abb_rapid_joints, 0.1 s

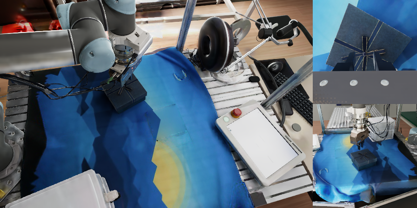R joints 7 -82 92 -99 -90 50, 515 180 138, -1 0 -100, -68 -74 1, 30. Camera 478 -272 815, 17 43 -89, 97 -24 7
MoveAbsJ [7.3,-81.7,92.1,-99.3,-89.8,49.9], vmax, fine, tool0;
g_MoveTo 29.5;

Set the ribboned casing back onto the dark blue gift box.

MoveAbsJ [7.2,-82.4,87.8,-94.5,-89.8,49.8], vmax, fine, tool0;
g_MoveTo 29.7;
